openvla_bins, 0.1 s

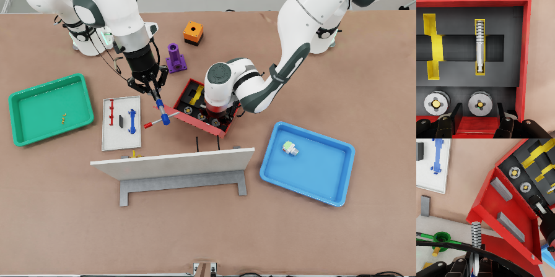R -169 -140 851, 18 66 73, 91 -39 12, 13. L 31 -70 1091, 0 34 94, 90 41 -15, 51. Camera 1043, -1 -33 -94

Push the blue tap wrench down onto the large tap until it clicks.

128 128 128 128 128 128 0 129 123 120 133 124 115 125
